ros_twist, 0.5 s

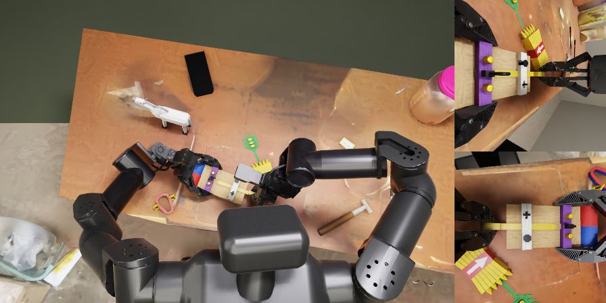R 290 -51 50, 9 23 -97, 94 -35 0, 12. L 338 76 25, -30 -81 -51, -94 35 0, 92. Camera 13 58 1315, 32 -1 -95, -1 -100 1

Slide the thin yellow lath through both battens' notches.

right_twist: {linear: {x: 0.005, y: 0.014, z: 0.000}, angular: {x: 0.00, y: 0.00, z: 0.00}}
right_gripper: {position: 0.000}
left_twist: {linear: {x: 0.000, y: 0.000, z: 0.000}, angular: {x: 0.00, y: 0.00, z: 0.00}}
left_gripper: {position: 0.051}
